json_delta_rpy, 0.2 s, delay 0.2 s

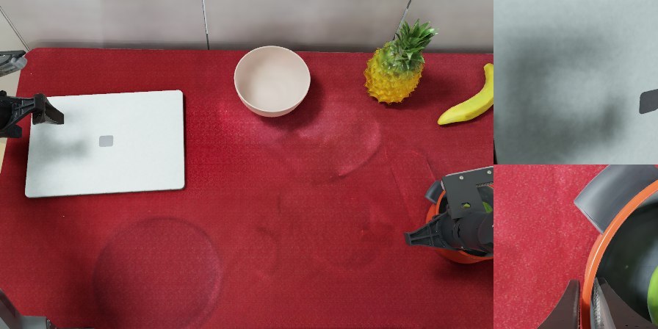R 230 -321 64, 33 7 -94, 20 -98 0, 7. L 418 405 71, 18 -43 -88, 5 -89 44, 100. Camera -10 11 961, 37 0 -93, 1 -100 0

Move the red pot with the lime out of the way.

{"right": {"position": {"x": -0.8, "y": -0.4, "z": -0.9}, "rotation": {"roll": 0.2, "pitch": -0.2, "yaw": -0.4}, "grip": 0.28}}
